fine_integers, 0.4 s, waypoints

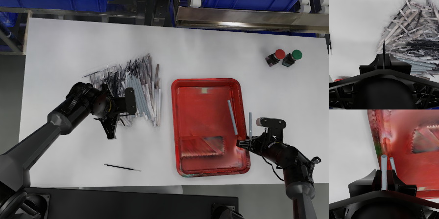R 261 -372 88, 35 2 -94, -1 100 2, 8. L 297 82 88, 3 -24 -97, 97 23 -3, 3. Camera 149 23 863, 23 -12 -97, 7 -99 14
26119,-37184,8845,-85,27803,268,783,29703,8244,8778,18365,23206,-2513,253

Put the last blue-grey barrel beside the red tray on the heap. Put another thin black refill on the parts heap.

28433,-25046,10116,456,27789,1206,0,33229,9450,9386,9753,27486,-3074,0
